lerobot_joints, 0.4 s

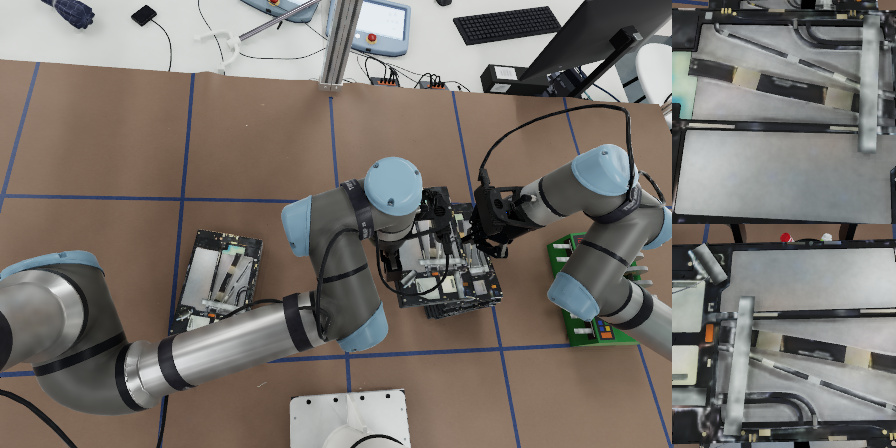R joints 44 -71 121 -90 127 -30, 404 -223 241, -2 25 -97, 100 7 0, 0. L joints -29 -142 -100 -86 -113 10, 390 -51 225, 1 -24 -97, -100 -8 1, 88. Camera 149 195 980, 36 -18 -92, -7 -98 17
{"right_j1.pos": 44.2, "right_j2.pos": -71.1, "right_j3.pos": 121.1, "right_j4.pos": -90.0, "right_j5.pos": 127.0, "right_j6.pos": -30.2, "right_grip.pos": 0, "left_j1.pos": -29.1, "left_j2.pos": -142.3, "left_j3.pos": -100.0, "left_j4.pos": -85.7, "left_j5.pos": -112.6, "left_j6.pos": 10.1, "left_grip.pos": 100}

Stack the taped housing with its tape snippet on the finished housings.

{"right_j1.pos": 43.2, "right_j2.pos": -69.9, "right_j3.pos": 120.8, "right_j4.pos": -90.0, "right_j5.pos": 126.4, "right_j6.pos": -29.4, "right_grip.pos": 0, "left_j1.pos": -29.2, "left_j2.pos": -141.1, "left_j3.pos": -101.4, "left_j4.pos": -86.0, "left_j5.pos": -112.7, "left_j6.pos": 10.5, "left_grip.pos": 100}
